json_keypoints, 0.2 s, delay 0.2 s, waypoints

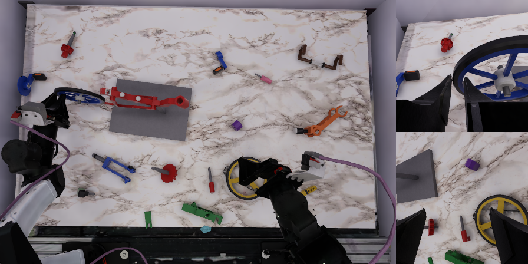R 276 -157 182, 79 13 -59, -23 -84 -50, 89. L 464 380 117, 99 -10 -7, -10 -99 -4, 14. Camera 301 0 853, 8 -1 -100, 0 -100 1
{"right": {"points": [180.6, -172.4, 253.4, 288.5, -111.1, 209.1, 263.2, -202.1, 155.2]}, "left": {"points": [344.7, 391.5, 125.7, 462.2, 363.4, 116.3, 465.5, 396.8, 117.8]}}

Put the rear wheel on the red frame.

{"right": {"points": [180.7, -172.4, 253.5, 288.5, -111.1, 209.2, 263.3, -202.1, 155.3]}, "left": {"points": [346.6, 391.2, 131.6, 464.8, 368.3, 129.1, 467.0, 388.1, 130.7]}}
